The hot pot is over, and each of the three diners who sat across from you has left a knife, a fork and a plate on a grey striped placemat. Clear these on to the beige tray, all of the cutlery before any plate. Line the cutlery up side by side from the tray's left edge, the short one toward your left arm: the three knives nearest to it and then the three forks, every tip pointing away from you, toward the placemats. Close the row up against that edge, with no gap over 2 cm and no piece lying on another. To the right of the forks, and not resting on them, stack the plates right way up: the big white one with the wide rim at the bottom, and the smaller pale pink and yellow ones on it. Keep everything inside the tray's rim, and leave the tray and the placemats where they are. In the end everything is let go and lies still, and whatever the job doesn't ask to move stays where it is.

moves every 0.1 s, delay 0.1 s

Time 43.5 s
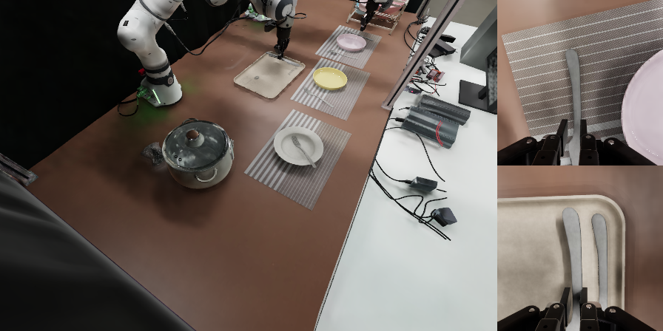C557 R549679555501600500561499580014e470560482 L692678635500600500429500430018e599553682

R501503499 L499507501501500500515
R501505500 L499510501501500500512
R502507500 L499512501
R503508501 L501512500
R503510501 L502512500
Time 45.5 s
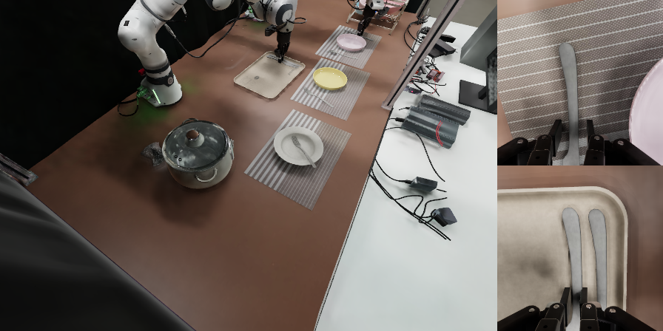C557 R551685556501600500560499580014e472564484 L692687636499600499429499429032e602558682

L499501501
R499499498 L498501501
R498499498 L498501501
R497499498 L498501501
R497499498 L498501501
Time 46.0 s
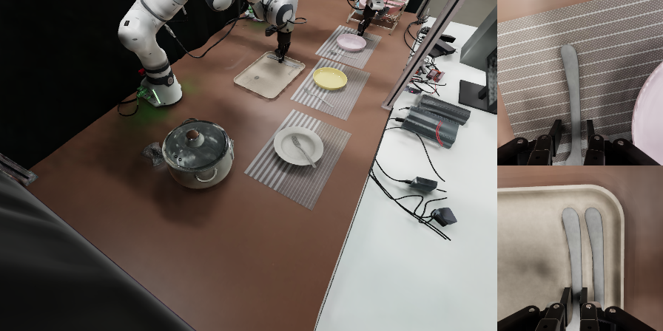C557 R551685556502600501561499579014e472564484 L692687636500600500429500430032e602558681

R497499498 L498501501
R498499498 L498501501
R498499499 L498501501
R498499499 L498501501
L498501501
L498501501
R500500500 L498501501
R500501501 L498501501
L498501501
L498501501
L498501501
L498501501
L498501501
L498501501
L498501501
L498501501
L498501501
L498501501
L498501501
L498501501
L498501501
R501501500500500500525 L498501501500500500468
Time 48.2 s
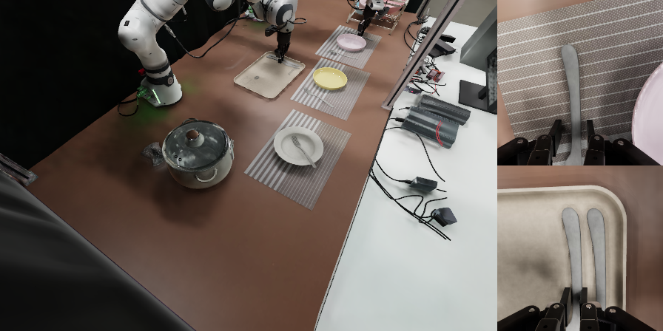C557 R551685556501600500561499579014e472564484 L692687636500600500429500430032e602558681

R501501500500500500525 L498501501500500500468
R501501500500500500524 L497501501500500500471
R501501500500500500516 L497501502500500501480
R501500501500500500507 L496500503500499501487
R501500502 L497500503500499501487
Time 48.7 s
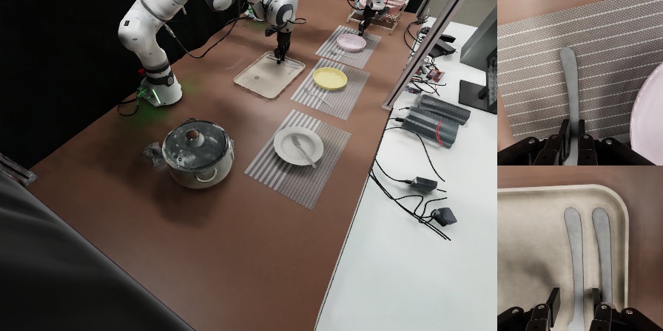C557 R551685556501600499561500579039e472564484 L692687635501600500429500430014e601558681

R501497502 L496498503500500501487
R501494502 L496496503
R501489502 L497489503
R500484502 L497482503
R499475501500501500500 L496470503500501501490
R498467499500502500500 L496458503500503501490
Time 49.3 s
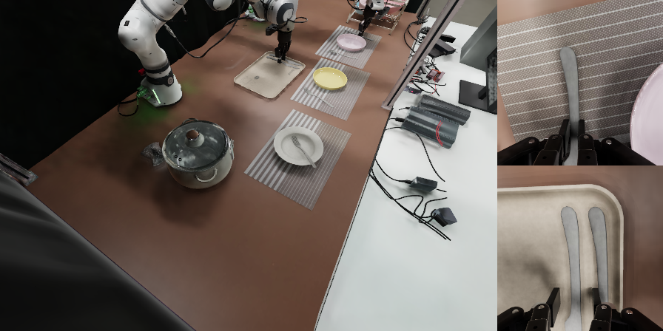C557 R552683557502600500561499579039e472563484 L693686635501600500429501429014e601556681

R496460489 L488451499501508501490
R495455481500504501500 L478448495501514502490
R493459468500504501500 L466454489501519503490
R490465459500504501500 L457462487500521503490
R487474452500504502500 L452470486500522503490
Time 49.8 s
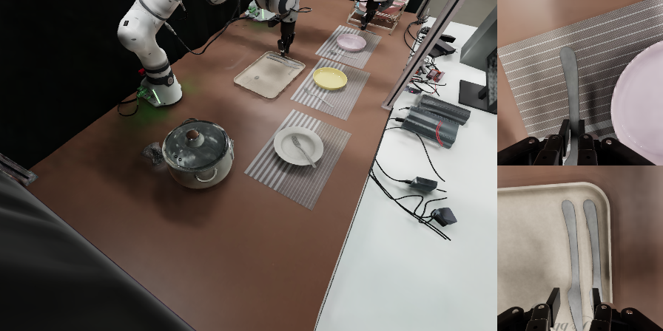C557 R555672553504600499564498577039e469558482 L691674631503600500422502437014e597550681

R485480450500503502500 L450476487501522503490
R485485449500503502500 L451479487501522502490
R486488450 L452481486500522502490
R487490452501501501500 L453483485500522501490
R488491453502501501500 L455484484499522500490
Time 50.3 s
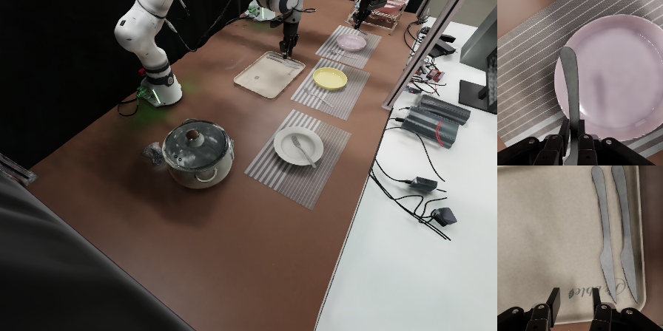C557 R556666534504600496569501572039e465551474 L675670623500600501409500458014e590543681

R488492454502501500500 L456485484499522500490
R489493455 L456486485500522500490
R490494455503500499500 L457486485500522500490
R490495455503501499500 L457487484500522499490
R490495455 L458487484500522499490
